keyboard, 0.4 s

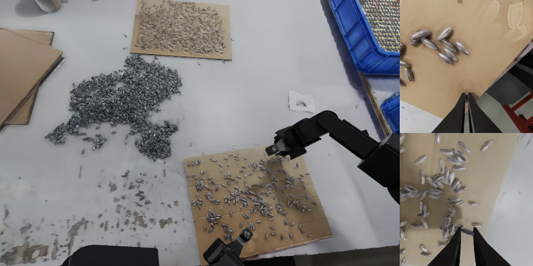R 354 768 279, -16 99 -2, -42 -5 91, 15. L 141 794 -57, 8 99 7, 71 -1 -71, 4. Camera 820, 9 91 40, 100 -10 0

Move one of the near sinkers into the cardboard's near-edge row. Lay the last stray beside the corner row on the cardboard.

R> a49 r4 s4 k1 e6 j2 x7 L> x4
